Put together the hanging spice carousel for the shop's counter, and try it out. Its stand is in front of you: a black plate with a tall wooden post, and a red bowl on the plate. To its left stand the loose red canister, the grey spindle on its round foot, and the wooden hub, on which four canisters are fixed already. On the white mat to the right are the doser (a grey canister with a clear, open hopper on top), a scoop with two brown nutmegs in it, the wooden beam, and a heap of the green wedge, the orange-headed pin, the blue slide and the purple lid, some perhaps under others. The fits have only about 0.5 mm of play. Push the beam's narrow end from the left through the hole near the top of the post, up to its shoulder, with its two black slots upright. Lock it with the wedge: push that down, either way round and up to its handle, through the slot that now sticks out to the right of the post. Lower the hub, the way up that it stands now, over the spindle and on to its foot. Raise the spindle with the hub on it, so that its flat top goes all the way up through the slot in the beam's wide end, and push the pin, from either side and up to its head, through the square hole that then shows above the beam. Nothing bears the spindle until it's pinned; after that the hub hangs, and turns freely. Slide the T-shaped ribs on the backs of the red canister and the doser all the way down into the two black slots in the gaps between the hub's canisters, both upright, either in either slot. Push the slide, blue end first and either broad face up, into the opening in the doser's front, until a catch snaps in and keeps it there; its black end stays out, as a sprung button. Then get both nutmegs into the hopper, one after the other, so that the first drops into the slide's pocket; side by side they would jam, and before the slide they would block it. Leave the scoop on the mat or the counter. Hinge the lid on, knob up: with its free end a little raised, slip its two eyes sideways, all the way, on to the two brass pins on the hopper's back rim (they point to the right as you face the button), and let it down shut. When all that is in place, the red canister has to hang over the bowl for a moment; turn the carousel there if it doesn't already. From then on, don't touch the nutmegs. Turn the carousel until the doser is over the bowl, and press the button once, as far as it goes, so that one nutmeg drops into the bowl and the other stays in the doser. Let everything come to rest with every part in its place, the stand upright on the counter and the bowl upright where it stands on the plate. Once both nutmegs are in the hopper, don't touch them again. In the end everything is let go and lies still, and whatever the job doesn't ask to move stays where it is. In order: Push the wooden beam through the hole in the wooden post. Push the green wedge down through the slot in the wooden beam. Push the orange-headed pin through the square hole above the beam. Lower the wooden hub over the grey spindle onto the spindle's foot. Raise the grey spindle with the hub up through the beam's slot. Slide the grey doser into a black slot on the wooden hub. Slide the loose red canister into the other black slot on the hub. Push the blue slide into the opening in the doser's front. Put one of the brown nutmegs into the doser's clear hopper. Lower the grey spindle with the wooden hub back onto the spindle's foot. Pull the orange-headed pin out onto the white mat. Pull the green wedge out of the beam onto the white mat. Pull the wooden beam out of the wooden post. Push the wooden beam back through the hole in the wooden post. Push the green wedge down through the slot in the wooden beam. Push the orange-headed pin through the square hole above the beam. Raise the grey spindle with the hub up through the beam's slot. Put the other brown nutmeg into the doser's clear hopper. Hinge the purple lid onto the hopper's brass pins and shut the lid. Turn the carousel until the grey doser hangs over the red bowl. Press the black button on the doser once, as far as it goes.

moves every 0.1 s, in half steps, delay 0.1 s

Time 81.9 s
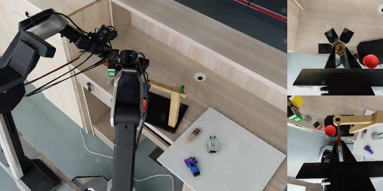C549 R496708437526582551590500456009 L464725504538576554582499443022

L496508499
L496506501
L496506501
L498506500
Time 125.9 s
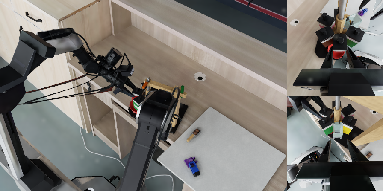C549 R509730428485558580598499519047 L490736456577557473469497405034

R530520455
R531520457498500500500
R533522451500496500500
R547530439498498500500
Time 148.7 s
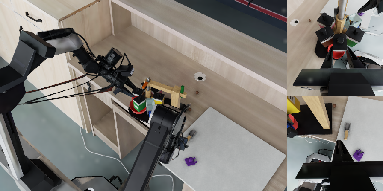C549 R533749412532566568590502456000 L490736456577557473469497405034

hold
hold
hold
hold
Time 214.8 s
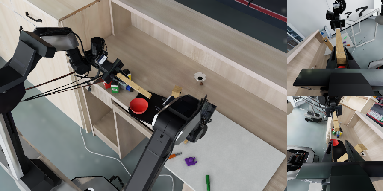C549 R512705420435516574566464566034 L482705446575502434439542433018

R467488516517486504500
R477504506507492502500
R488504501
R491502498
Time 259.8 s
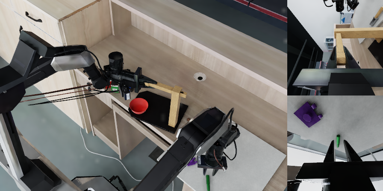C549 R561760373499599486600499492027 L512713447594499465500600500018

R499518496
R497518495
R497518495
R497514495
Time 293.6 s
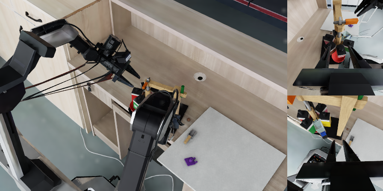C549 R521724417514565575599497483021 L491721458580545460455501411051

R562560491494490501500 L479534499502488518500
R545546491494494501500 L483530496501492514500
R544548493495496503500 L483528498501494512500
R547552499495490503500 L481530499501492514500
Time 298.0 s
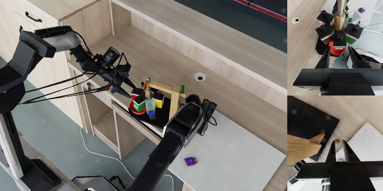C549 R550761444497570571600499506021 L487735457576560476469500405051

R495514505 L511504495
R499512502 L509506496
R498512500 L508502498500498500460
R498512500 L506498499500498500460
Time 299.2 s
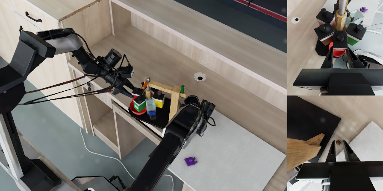C549 R550764445496571571600500506021 L489737456576561477471500404034

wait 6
R500506498
R497510497
R497514497
R498512499
R498512499
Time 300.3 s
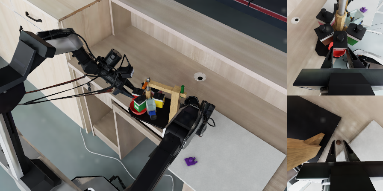C549 R550766445496571570600500506021 L489737456576560477471500404034

R498510499
R500506500500500498495
R500502502500500498495
hold
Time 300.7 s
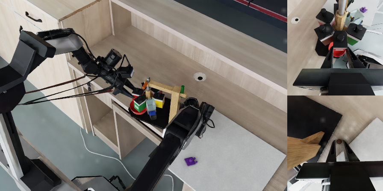C549 R549767444496571570600500506017 L489737456576560477471500404034

hold
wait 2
R500500498500500500495
R500500500500500500495
hold
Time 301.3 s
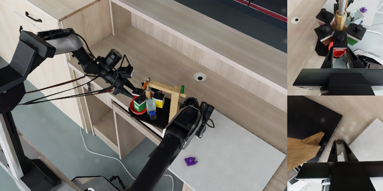C549 R549767445496571570600500506015 L489737456576560477471500404034

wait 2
R500500500500500500494
R500500500500500500494
R500500498500500500495
R500500498500500500504
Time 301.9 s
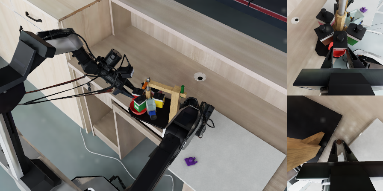C549 R549767445496571570600500506014 L489737456576560477471500404034

hold
hold
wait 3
R504480493
R512458489
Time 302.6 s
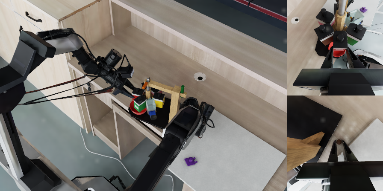C549 R549767444496571570600500507014 L489737456576560477471500404034

R526432465504500499500
R539418443508500498500
R531414418508500500500
R515412410510498500500
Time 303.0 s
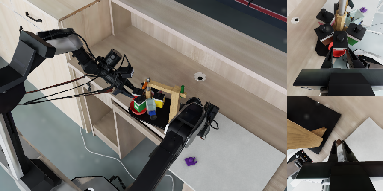C549 R551757434493570571600501509014 L489737456576560477471500404034

R467410434512494499500
R432408459514492499500
R408408478515490500500
R397410484513490501500
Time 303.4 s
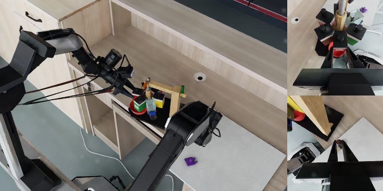C549 R544745424490566575599500512014 L489737456576560477471500404034

R410424496512490499500
R423436505510492498500
R430448509508494500500
R454466507506496500500
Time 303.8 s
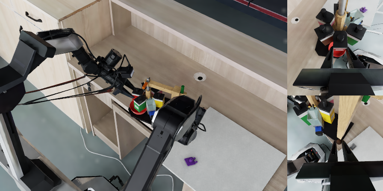C549 R525732423485561578598501518014 L489737456576560477471500404034

R454472516506496499500
R444472522
R429470528504494501500
R446474522506494500500
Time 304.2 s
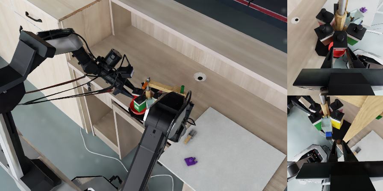C549 R517728425485560579598500519014 L489737456576560477471500404034

R463484526
R470492530
R469494534
R475496533
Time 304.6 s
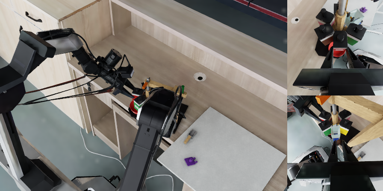C549 R509725431484558580598499520014 L489737456576560477471500404034

R483500523502496500500
R490502519
R494504518
R495504520
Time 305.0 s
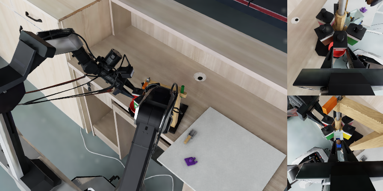C549 R507725434483557580598499522014 L489737456576560477471500404034

R497504519
R498504517
R498504515
R497504513
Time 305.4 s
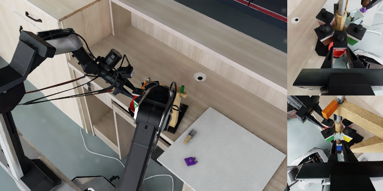C549 R506726436483557580598499522014 L489737456576560477471500404034

R499502511
R500500506
R501500504
hold
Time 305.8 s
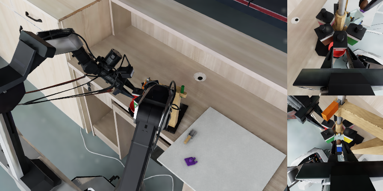C549 R506726438483557580598499522014 L489737456576560477471500404034

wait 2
R501504506
R502508508
R502510508
R501510506
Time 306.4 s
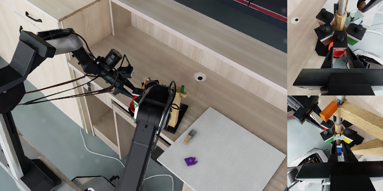C549 R506727439483557580598499522014 L489737456576560477471500404034

R501506504500500500514
hold
R500500502500502500495
R500498502500502500487
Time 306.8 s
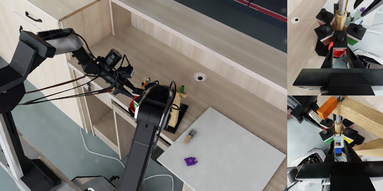C549 R506728439483558580598499521022 L489737456576560477471500404034

R498498500500500500492
hold
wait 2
R500500500502500500508
R500500500502500500508
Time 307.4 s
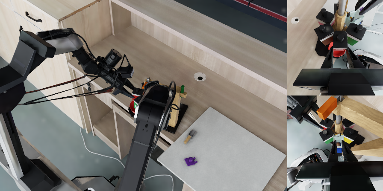C549 R506728439483558580598499521015 L489737456576560477471500404034

R500500500500500500505
hold
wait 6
R513480468500506500500
R523458436498514500500
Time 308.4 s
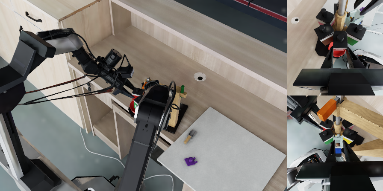C549 R506728438483558580598500521021 L489737456576560477471500404034

R536472431498528500500
R545490450502538500500
R537522451497538503500
R532538449493538504500
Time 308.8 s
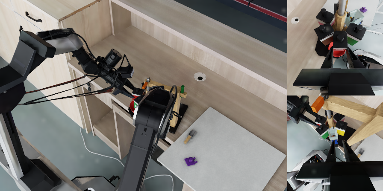C549 R512726427501559581600501498021 L489737456576560477471500404034

R535538450494538501500
R533538451494538501500
R533538451493540504500
R533538451493538504500
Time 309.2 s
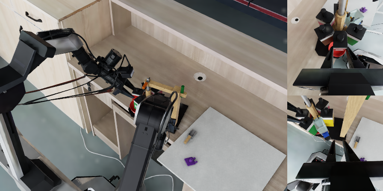C549 R519731419520560577597502474021 L489737456576560477471500404034

R531538451494538501500
R533538451494538501500
R531540451493538504500
R531538451493538504500
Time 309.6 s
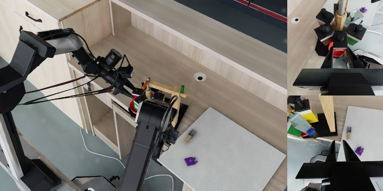C549 R526738410541563566584503446021 L489737456576560477471500404034

R531538451494538501500
R533538451494538501500
R533540451493538504500
R535536452493538504500
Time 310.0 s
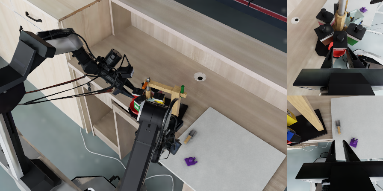C549 R533744401556565551566503425021 L489737456576560477471500404034

R532534457494536501500
R528528464496530501500
R523524469497524503500
R516516482496514501500
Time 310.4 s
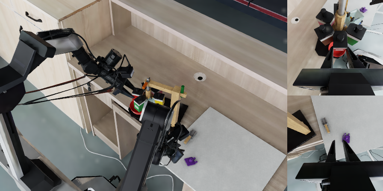C549 R537749394564568537549502413021 L489737456576560477471500404034

R515510486498512500500
R515510484498514500500
R515512484498514500500
R513510486498512500500
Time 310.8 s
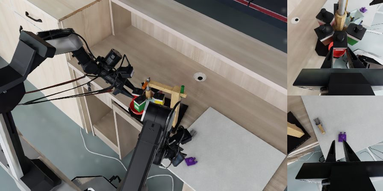C549 R539751391566568531541501409021 L489737456576560477471500404034

R513510486498512500500
R513508486498512500500
R512508489498508500500
R510506491498508500500
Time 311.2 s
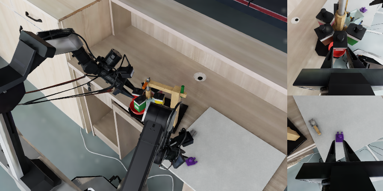C549 R541752390568569526536500407021 L489737456576560477471500404034

R508504492
R507502496
R505502497
R505502497
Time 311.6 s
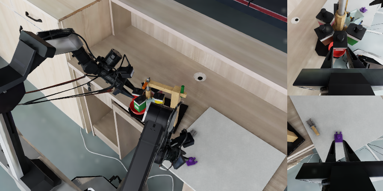C549 R541753389568569524534500406021 L489737456576560477471500404034

R506500499
R506500499
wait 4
R511516503
R518528506
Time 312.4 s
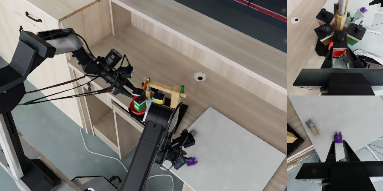C549 R542753389568569524533500406021 L489737456576560477471500404034

R520534505
R517530504500498500500
R514524505
R509516502
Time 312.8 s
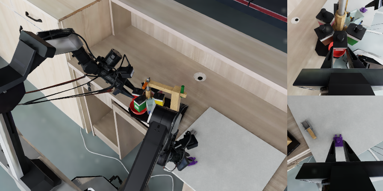C549 R546758389569569523533499406021 L489737456576560477471500404034

R507514504
R507512504
R507514504
R505510503
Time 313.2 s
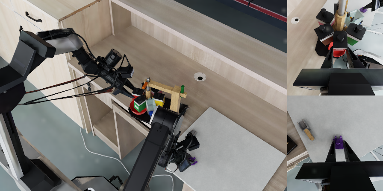C549 R547760390569569523533499406021 L489737456576560477471500404034

R505508505
R505508505
R503506503502500500478
R500504502502498501478
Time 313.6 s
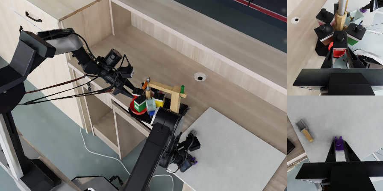C549 R549762390569569523533499406017 L489737456576560477471500404034

R499500502500498502488
R498500500500500500488
R499500502500500500488
hold
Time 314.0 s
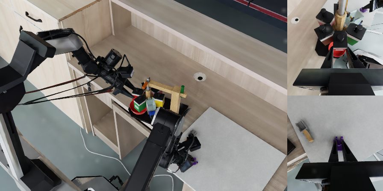C549 R549762391569568524533500406012 L489737456576560477471500404034

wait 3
R493462506500492500490
R484426512498486500490
R475416531500476500490
R467426549504464499490
R461442551502462500490
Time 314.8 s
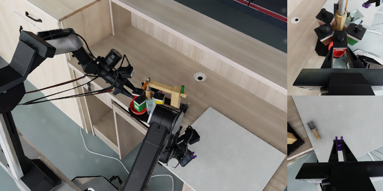C549 R546753394565570530545497411012 L489737456576560477471500404034

R462448545500462500490
R461446549500462500490
R463444549502462500490
R463444550502462501490
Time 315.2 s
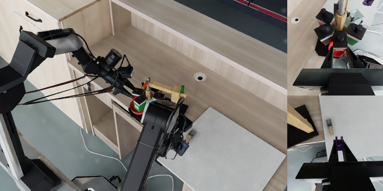C549 R537744403552572546570496429012 L489737456576560477471500404034

R465442550502464501490
R463442550502462500490
R461442551502462500490
R463442550502462500490
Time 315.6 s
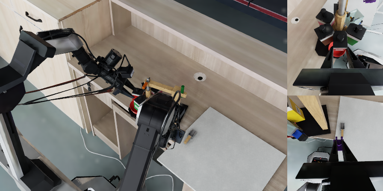C549 R529736412537574557586496450012 L489737456576560477471500404034

R463442550502462500490
R463444550502464500490
R463448549502462500490
R461458549502462501490
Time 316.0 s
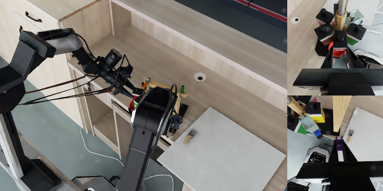C549 R522727420520575563597495475012 L489737456576560477471500404034

R462468547500464502490
R462478545498462500490
R462484547498462500490
R464494544499466502490
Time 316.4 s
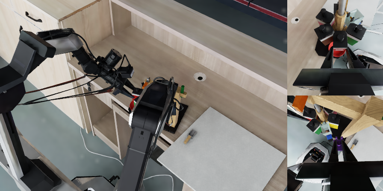C549 R515722429502576565600496501012 L489737456576560477471500404034

R466500537499470502490
R472504530498476500490
R482510525498486500490
R487512524498494500490
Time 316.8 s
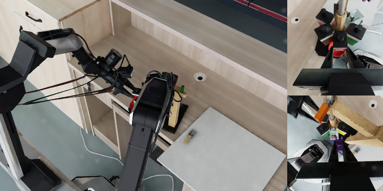C549 R510721435492576564598496517012 L489737456576560477471500404034

R490514519
R490514517
R491512515500496500490
R491512515
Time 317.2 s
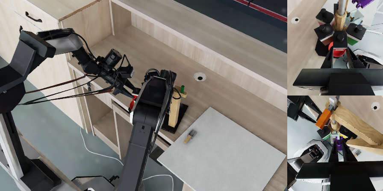C549 R509723438490576564598497519012 L489737456576560477471500404034

R494508508
R494508508
R494506508
R496504507
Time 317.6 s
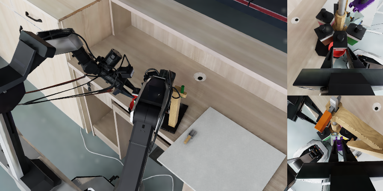C549 R508724439490576564598497520012 L489737456576560477471500404034

R495504503
R496502501
R496502501
R496500501
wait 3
